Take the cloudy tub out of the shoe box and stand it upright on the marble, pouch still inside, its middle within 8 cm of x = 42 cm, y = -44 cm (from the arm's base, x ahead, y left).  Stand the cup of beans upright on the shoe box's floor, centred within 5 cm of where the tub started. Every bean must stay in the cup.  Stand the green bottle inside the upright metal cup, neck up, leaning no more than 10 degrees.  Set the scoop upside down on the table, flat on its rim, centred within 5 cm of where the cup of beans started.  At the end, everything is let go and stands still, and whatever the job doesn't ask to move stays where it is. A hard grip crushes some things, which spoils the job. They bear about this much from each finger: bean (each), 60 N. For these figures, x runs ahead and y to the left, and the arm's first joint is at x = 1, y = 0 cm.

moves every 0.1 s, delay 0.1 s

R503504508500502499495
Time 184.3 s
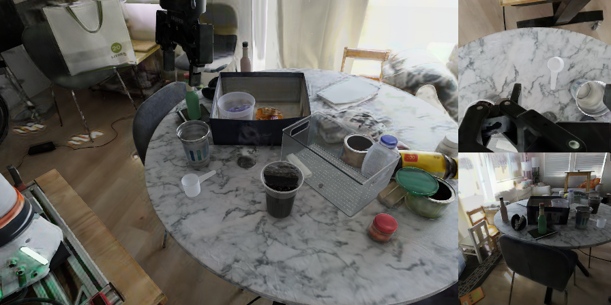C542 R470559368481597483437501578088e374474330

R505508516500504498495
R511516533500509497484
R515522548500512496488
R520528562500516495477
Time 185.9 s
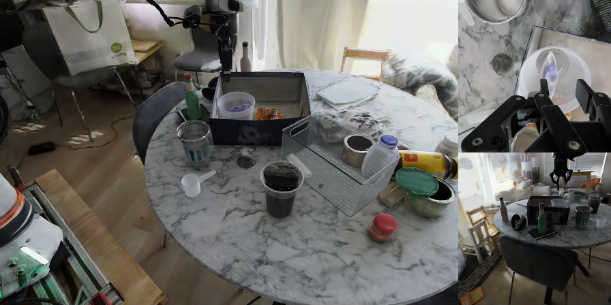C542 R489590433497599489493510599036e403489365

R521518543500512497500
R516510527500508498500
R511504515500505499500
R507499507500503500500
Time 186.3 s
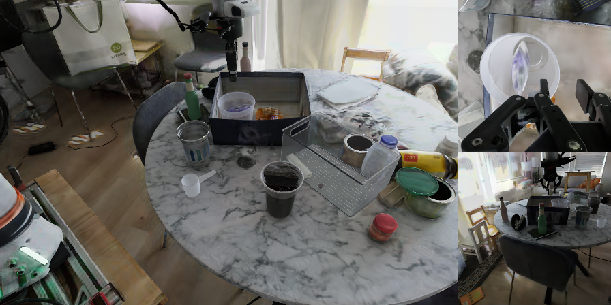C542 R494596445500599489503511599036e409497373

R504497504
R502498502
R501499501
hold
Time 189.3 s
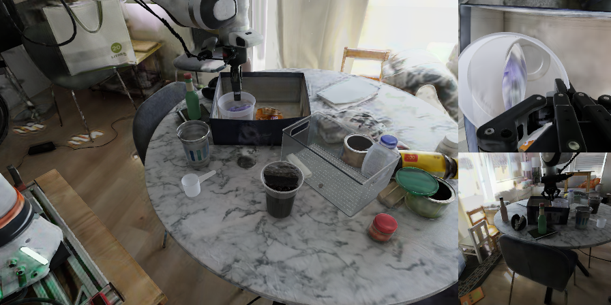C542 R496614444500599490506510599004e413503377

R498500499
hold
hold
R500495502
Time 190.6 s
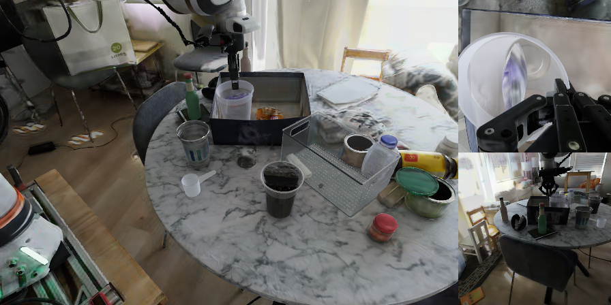C542 R495606448501600491504509600004e411501376

R504493501
R504493501
R504494502
R504496502
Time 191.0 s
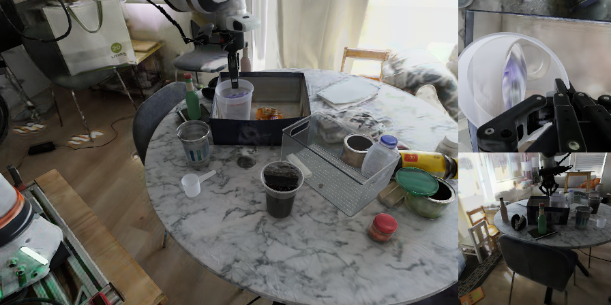C542 R495605447500600490504510599004e411501376

R504500502
R503503501
R502504501
R501503500
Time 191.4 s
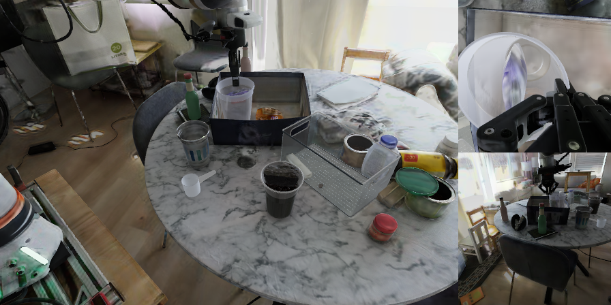C542 R496604448500599489505511599004e411501377

hold
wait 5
R499489500
R499480500
R499460499
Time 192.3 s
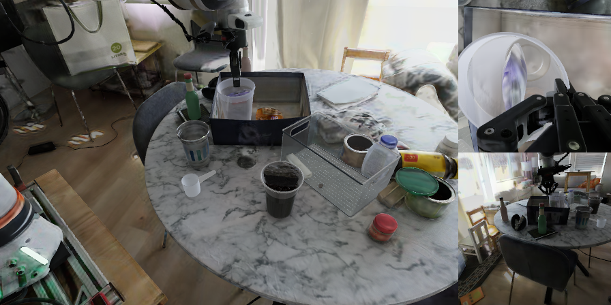C542 R496604448500599489505511599004e412502377

R498443498
R501434487
R505431475
R512451454
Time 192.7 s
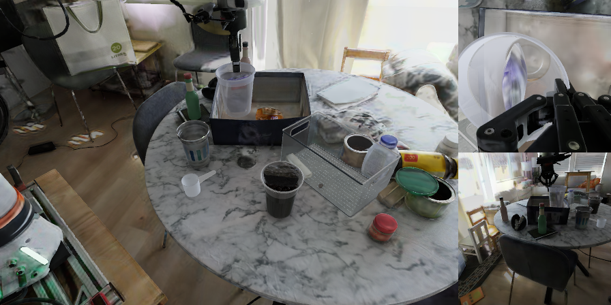C542 R497589448499599490507510599004e410499374

R518471437
R521489426499497501496
R519500420499496501496
R517503420499496501496
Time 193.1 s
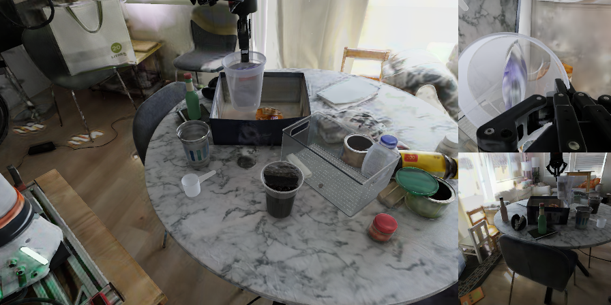C542 R504578431499599490509510599004e409493367

R516502423500496500496
R517501425501496499496
R517500426501495498496
R518500426502495498496
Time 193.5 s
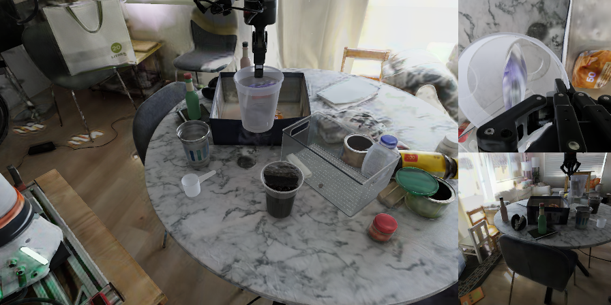C542 R511579408497599488509512599004e409490360

R518500427502495498496
R518501427502496497496
R519501428501496497496
R519501429501496498496
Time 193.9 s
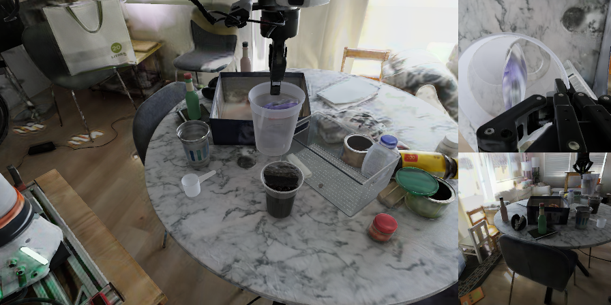C542 R518578385497599488509512599004e409487353

R520500430501495498496
R521500430502495498496
R522501430502495498496
R523502431502496498496
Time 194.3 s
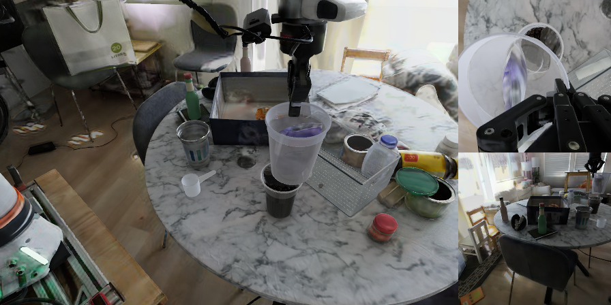C542 R525578362497599488508513599004e411487348

R525504433502496498496
R525521445502496497496
R525536455502496497496
R519555475502496498496
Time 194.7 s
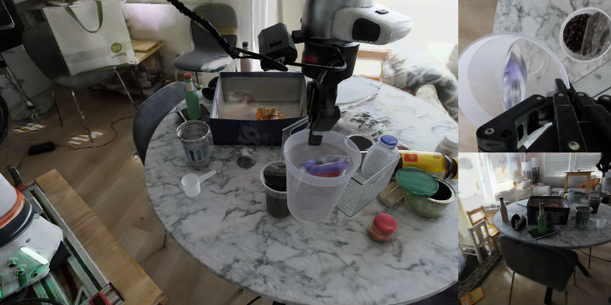C542 R529579340497599488508512599004e414488344

R513567490501496498496
R508572499501497498496
R506570503501497498496
R504557503502497498496
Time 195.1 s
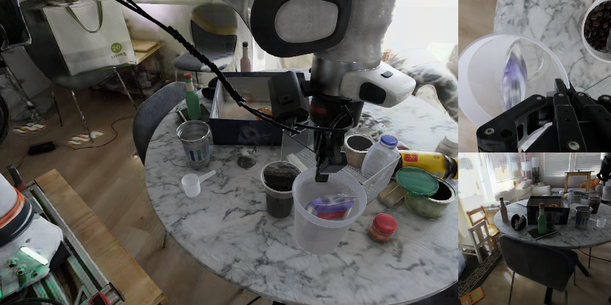C542 R533597335497599488508512599004e420492345

R503543503502497498496
R503525502502497497496
R503511502502497497496
R503503502502497497496
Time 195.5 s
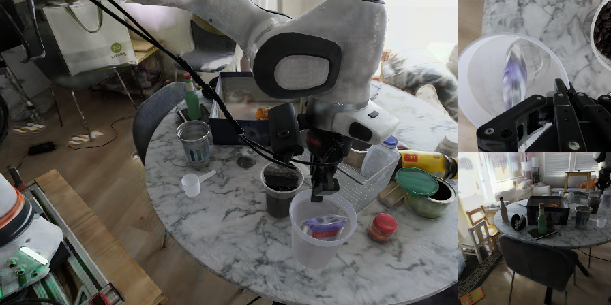C542 R533610335496599487508513599004e425497346

R502500502503497497496
R502500502503497497496
R502500502503497497496
R500506501502497498496
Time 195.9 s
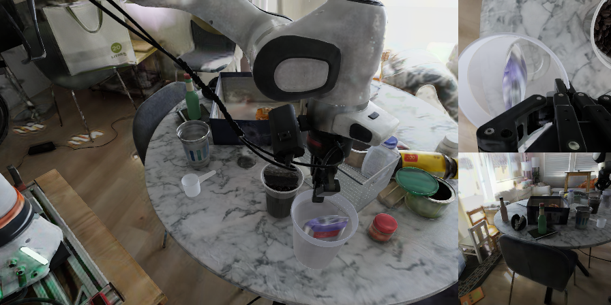C542 R534611336498599488507512599004e425497346

R498511501
R497514501
R498516501
R499512500
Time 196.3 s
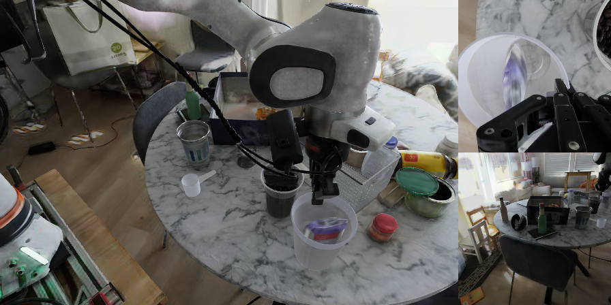C542 R533613336499599489505511599004e425497346

R501509500
R502505500500500500531
R502503500500500500531
R502503500500500500527
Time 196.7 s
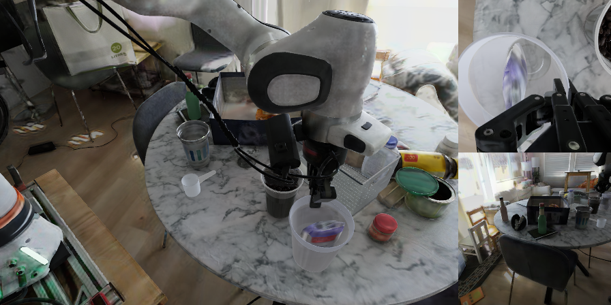C542 R533615336499599489505511599012e425497346

R502503500500500500517
R502503500500500500507
R502503500
R502503500
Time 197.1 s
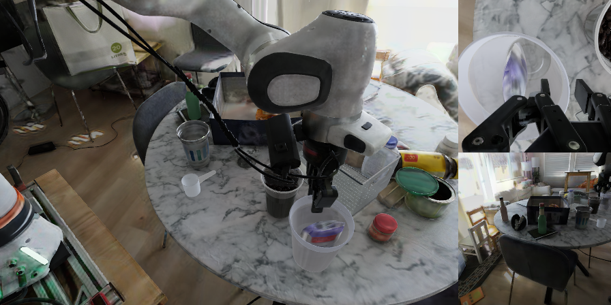C542 R533615336499599489505511599035e425497346

R502503500
R502502500
hold
R502499500
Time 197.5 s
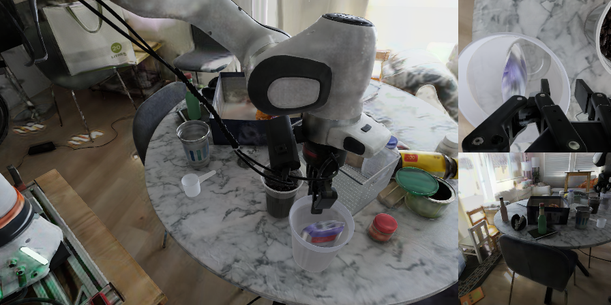C542 R533616336499599489505511599035e426498346

R502499500
hold
hold
hold
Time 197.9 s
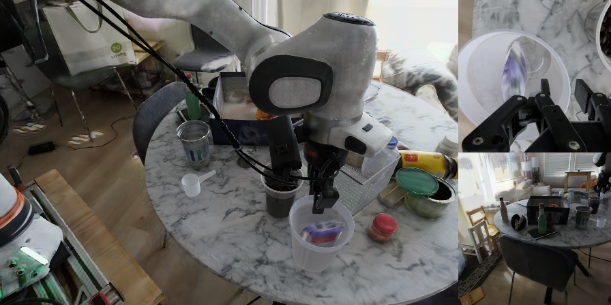C542 R534616336500599489505511599035e426498346

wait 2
R499492501
R499484501
R497469503
R493456505501501501500
R472454510507510500500
R453458515512518499500
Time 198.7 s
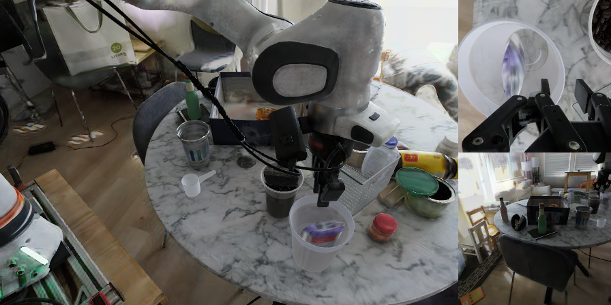C542 R536610337501600491506509599035e424496346

R438470517515523499500
R430482517516524499500
R437489514513521499500
R446494512510517498500
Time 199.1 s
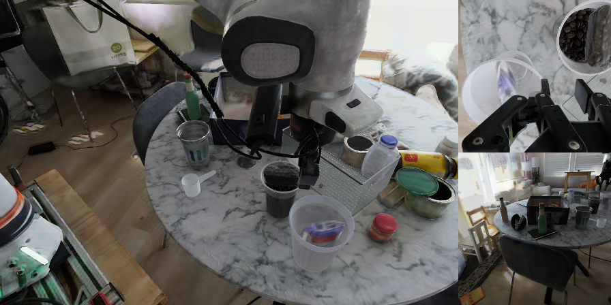C542 R525601341502600504524495597035e414488342

R461497509506512499500
R472498506503508499500
R481498504502506499500
R486498503501504499500
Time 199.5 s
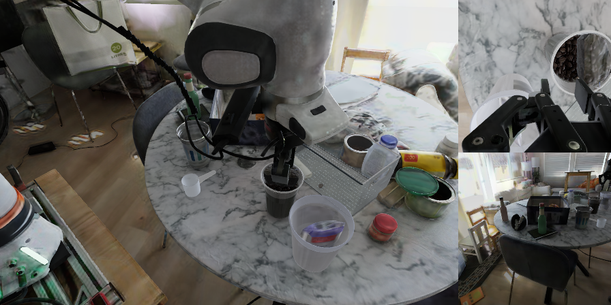C542 R517600343503599511532489594035e407483340

R488499503501504499500
R489498502500504499500
R490498502500503500500
R493497501
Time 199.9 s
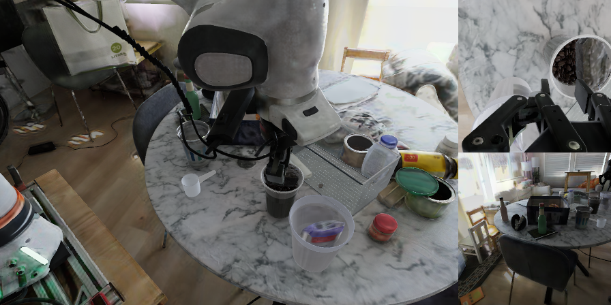C542 R515601344504599511535488593035e405482339

R496498499
R499499497
R501501497
R502501498
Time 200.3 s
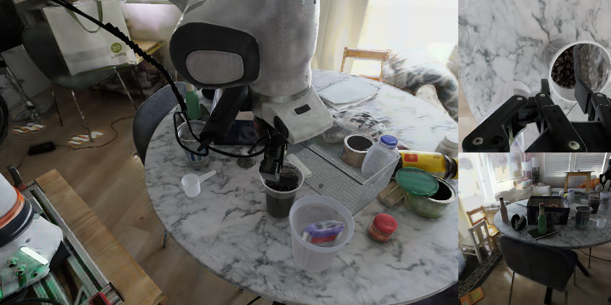C542 R513600345504599512536487592035e403481339

R502501498
R502501499
R502501499
R502501499
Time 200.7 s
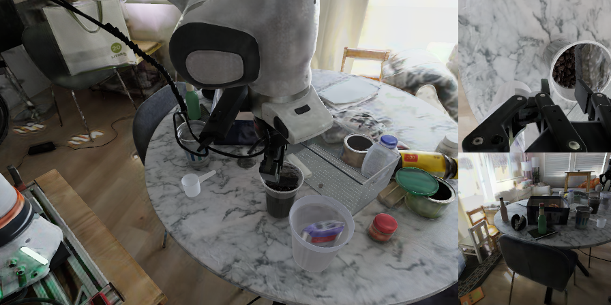C542 R513600344504599512536488592035e403481339

R502501499
R502501500
R502501500
R503508500
R505515499
R506527500
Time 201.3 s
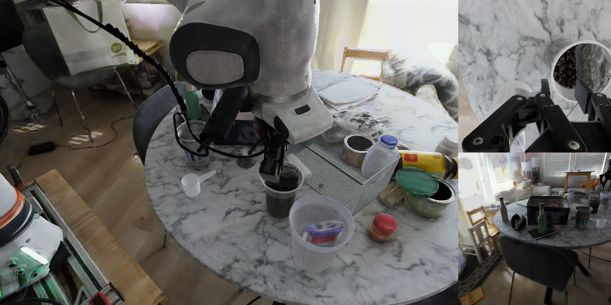C542 R513600344504599511536488593035e404482339

R507537501
R506543504
R505546507
R504540508502498499500
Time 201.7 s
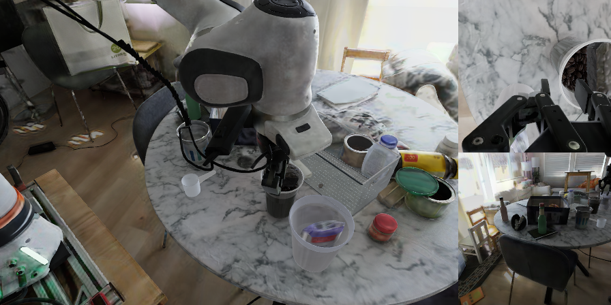C542 R514609343504600509537490592035e409484341

R503533507503498499500
R502520506503498499500
R501510504503498499500
R501503503503498499466
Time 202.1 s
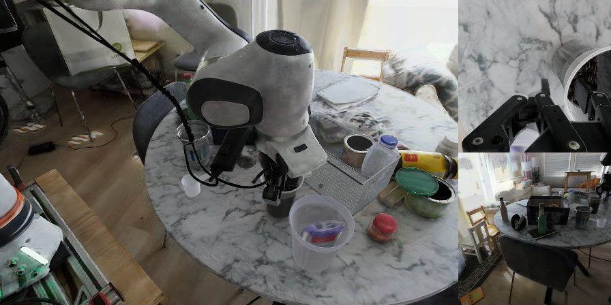C542 R515619345504600508537491592035e414488344

R501500503503498499466
R501500503504498500470
R501500503504498500480
R501500502503498500491
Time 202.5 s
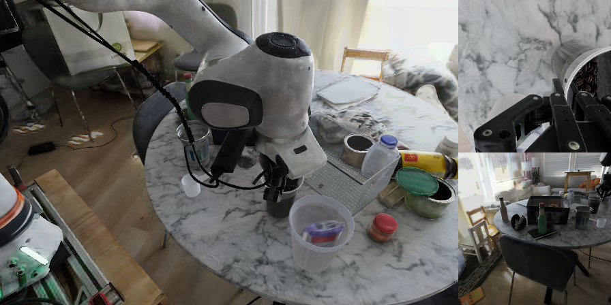C542 R515619345504599509537490592007e414488344

hold
hold
hold
hold
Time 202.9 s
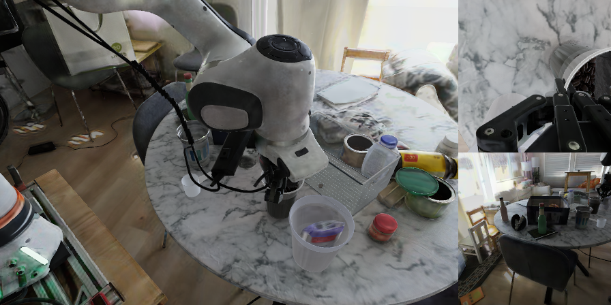C542 R515619345504599511535488593005e415488343

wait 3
R499494500
R499489500
R499479500
R499470500
R498467499
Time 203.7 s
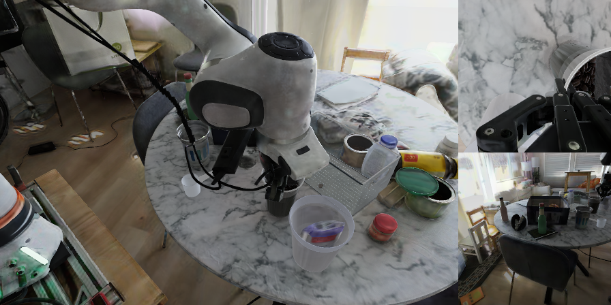C542 R516618346504599512535487593005e414488343

R497468497
R495476495
R494484495498502501496
R494490495497502501496
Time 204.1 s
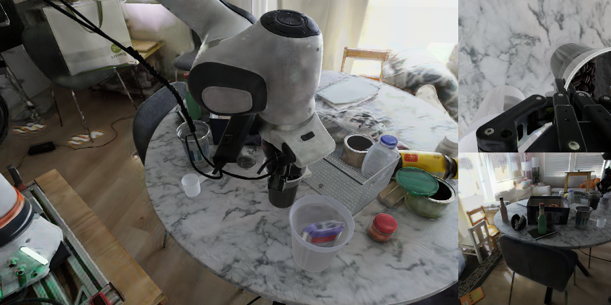C542 R517612347505599514534486593005e412486342

R494493495497502501496
R495493495497502501496
R495493495498503501496
R495493497
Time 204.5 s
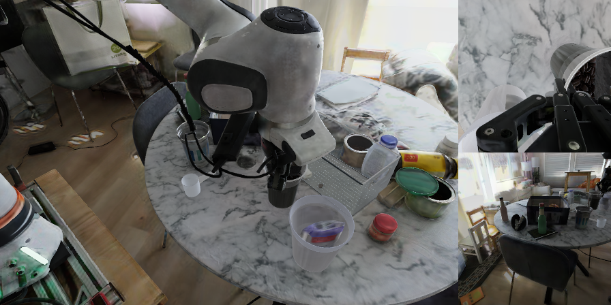C542 R516611346504599512534487593005e411486342

R496494498
R496497499
R497499500
R497501500
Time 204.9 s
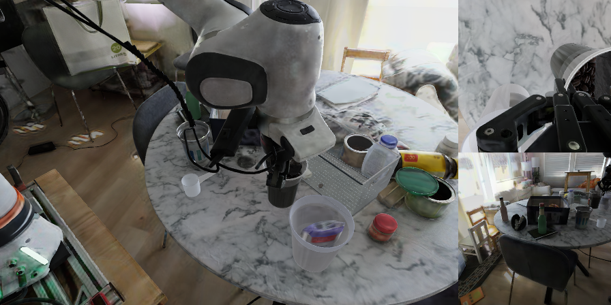C542 R516609345504599512536488592005e410485342

R498502500
hold
hold
hold
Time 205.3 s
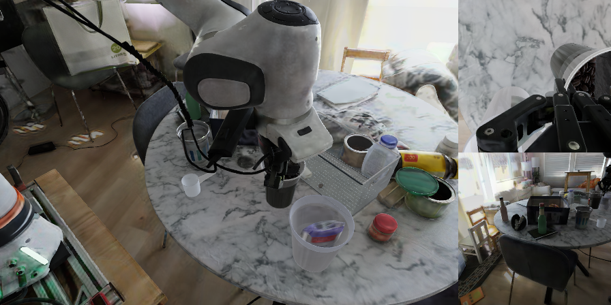C542 R515609345503599512536488592005e409485341

R502500500
R502500500
R502500500
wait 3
R501490501
R501480503
R496467517499503499496
R490458531500505500496
R480461551500509501496
